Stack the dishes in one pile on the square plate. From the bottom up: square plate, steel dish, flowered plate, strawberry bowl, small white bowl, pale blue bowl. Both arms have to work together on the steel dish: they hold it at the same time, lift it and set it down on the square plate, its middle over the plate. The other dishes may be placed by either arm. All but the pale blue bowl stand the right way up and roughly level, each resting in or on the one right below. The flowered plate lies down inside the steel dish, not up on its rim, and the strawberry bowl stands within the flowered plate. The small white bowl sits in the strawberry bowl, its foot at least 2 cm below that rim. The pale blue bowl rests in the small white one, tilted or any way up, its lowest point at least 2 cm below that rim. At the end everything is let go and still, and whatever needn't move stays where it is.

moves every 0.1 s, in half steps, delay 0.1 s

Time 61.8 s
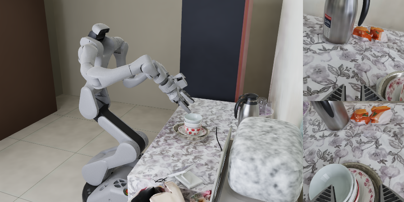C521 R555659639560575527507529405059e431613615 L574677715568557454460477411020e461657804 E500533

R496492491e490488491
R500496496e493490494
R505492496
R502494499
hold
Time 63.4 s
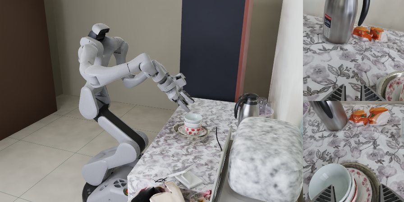C521 R554657637560575526506528404059e429610613 L574677715568557454460477411020e461657804 E500533

done
